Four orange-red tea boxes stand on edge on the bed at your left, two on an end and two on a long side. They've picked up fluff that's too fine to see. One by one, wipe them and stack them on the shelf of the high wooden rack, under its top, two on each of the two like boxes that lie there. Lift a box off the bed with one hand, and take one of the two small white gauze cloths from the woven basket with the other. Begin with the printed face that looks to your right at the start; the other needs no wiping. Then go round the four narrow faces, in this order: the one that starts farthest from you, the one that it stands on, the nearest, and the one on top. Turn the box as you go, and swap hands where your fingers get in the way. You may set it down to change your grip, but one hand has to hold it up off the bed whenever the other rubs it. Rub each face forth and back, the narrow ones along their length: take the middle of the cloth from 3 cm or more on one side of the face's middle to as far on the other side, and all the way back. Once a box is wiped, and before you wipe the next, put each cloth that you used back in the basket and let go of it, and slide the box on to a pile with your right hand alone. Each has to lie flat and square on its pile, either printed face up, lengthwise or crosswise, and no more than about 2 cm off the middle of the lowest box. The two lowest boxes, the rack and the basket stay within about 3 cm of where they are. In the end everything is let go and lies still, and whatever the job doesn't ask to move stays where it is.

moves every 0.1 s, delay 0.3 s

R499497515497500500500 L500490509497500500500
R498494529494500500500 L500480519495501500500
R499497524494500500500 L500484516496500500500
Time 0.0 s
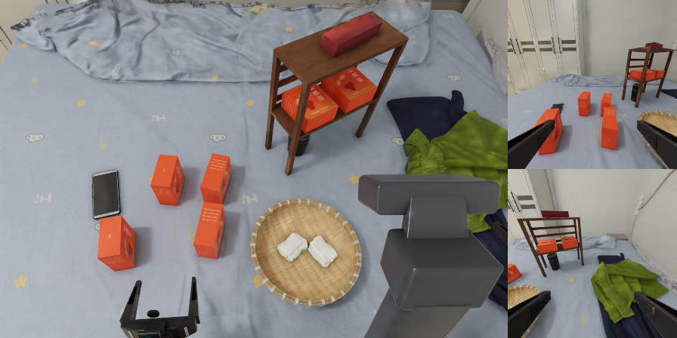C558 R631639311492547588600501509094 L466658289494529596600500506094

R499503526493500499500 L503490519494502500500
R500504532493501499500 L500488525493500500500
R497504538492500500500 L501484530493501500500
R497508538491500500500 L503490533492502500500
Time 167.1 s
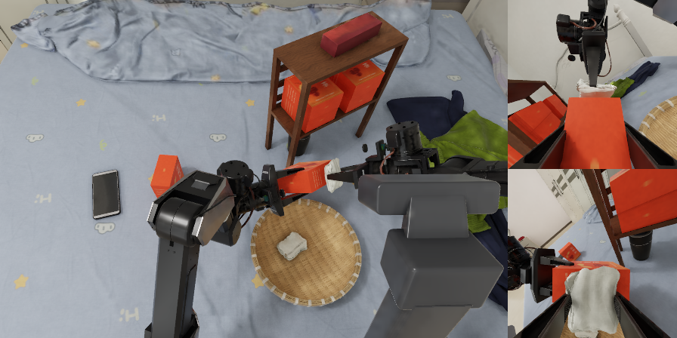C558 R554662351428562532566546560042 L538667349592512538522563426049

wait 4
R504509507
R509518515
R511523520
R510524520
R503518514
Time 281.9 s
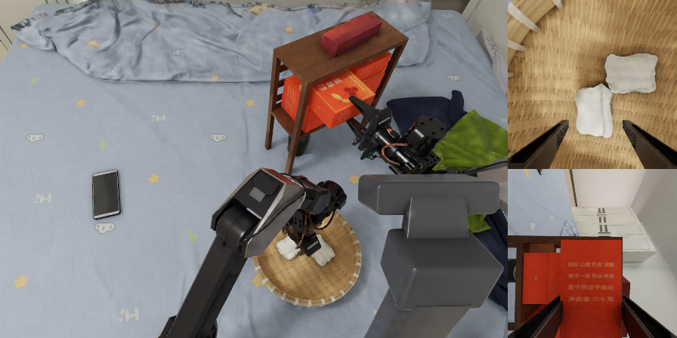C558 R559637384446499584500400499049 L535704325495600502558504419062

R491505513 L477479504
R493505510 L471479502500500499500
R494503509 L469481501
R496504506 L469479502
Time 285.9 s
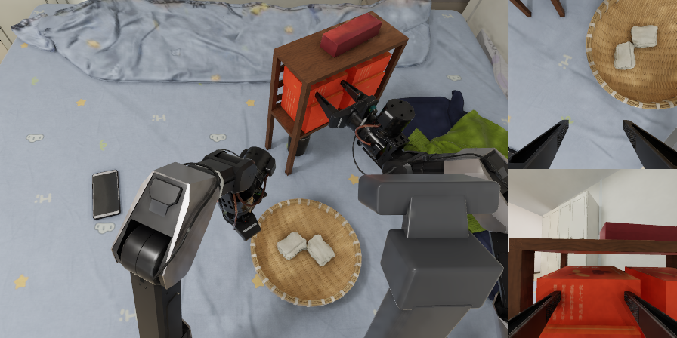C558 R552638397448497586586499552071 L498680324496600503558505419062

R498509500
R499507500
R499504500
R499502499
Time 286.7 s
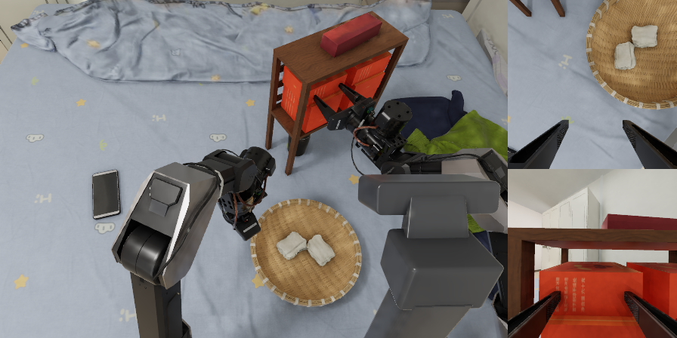C558 R551640397448499585585499552071 L498680324496600503558505419062

hold
R504499494
R508499487
R514498477
R518491472
R514489480
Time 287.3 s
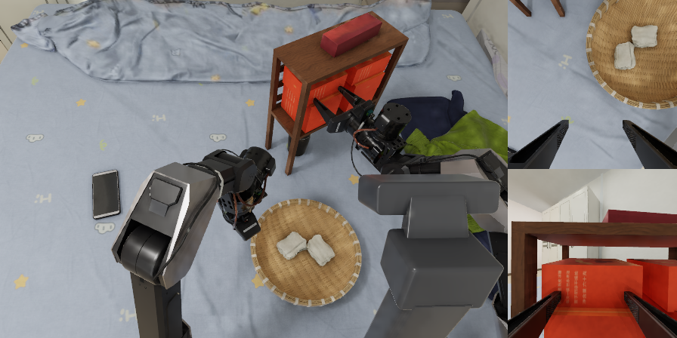C558 R552644394447502585585499553071 L498680324496600503558505419062

R512489483
R511489483
R511490483
R509489486
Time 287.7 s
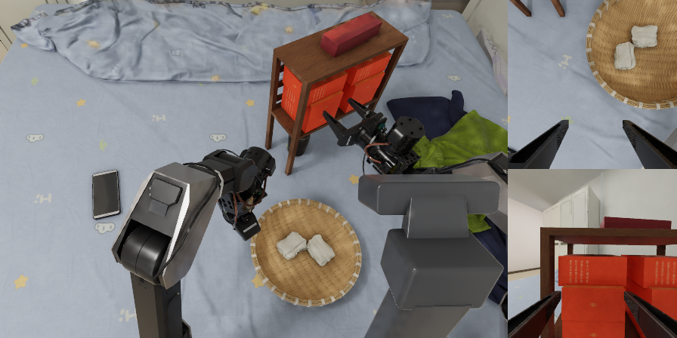C558 R557643386448501585585499552071 L498680324496600503558505419062

R506490491
R507487489
R509483485
R507484489
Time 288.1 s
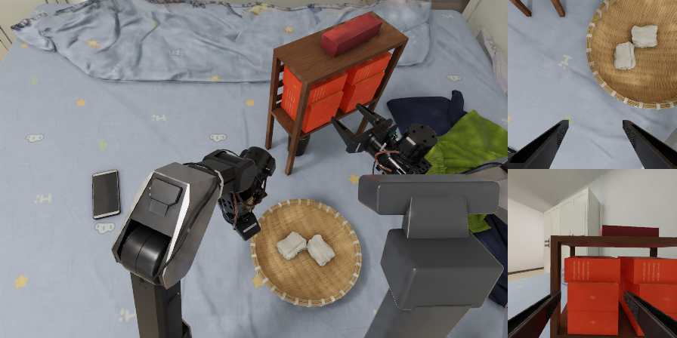C558 R561642381447501585585499553071 L498680324496600503558505419062

R504487496
R502493499
R501496500
R501496500
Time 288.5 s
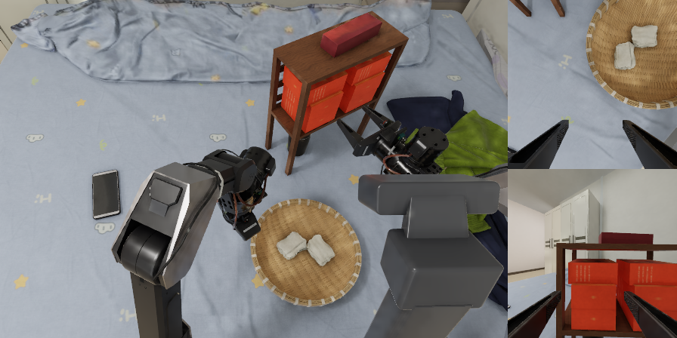C558 R563639378447501585585499553071 L498680324496600503558505419062

R501496500
R501496500
R501497500
R501498500
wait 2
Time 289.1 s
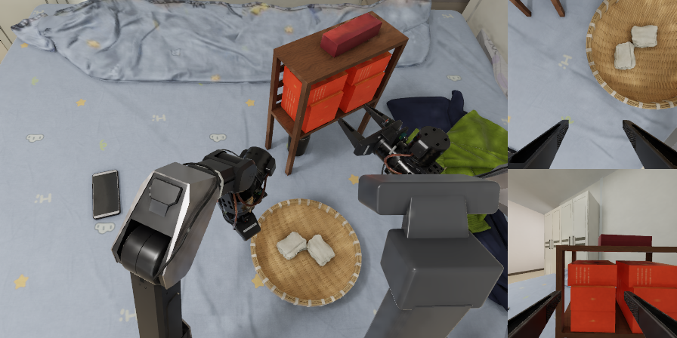C558 R563638378447500585585499553071 L498680324496600503558505419062

hold
hold
hold
hold
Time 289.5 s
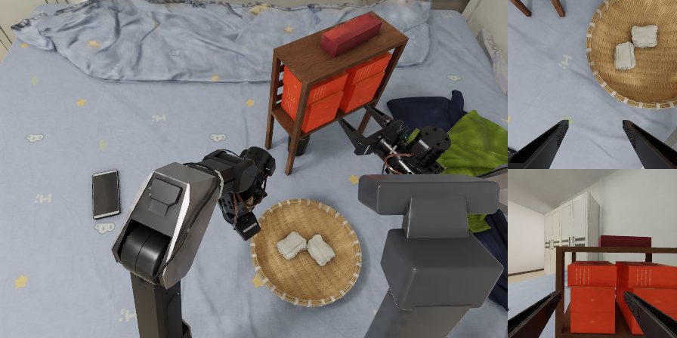C558 R563638378447500585585499553071 L498680324496600503558505419062

hold
hold
hold
hold
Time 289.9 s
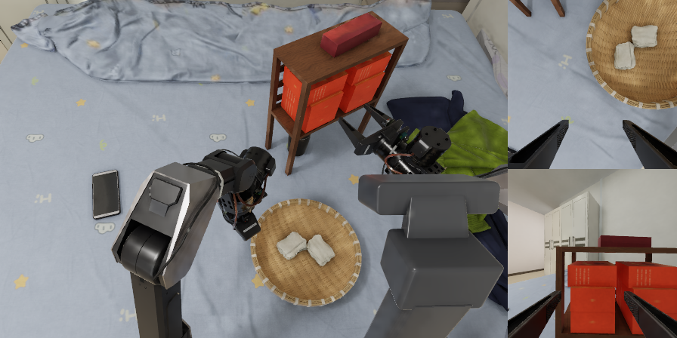C558 R563638378447500585585499553071 L498680324496600503558505419062

hold
hold
hold
hold
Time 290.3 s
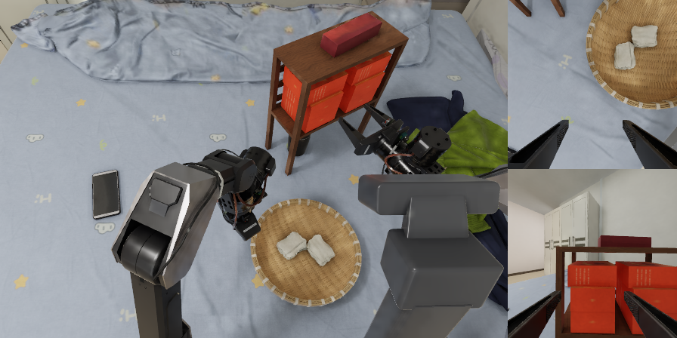C558 R563638378447500585585499553071 L498680324496600503558505419062

done
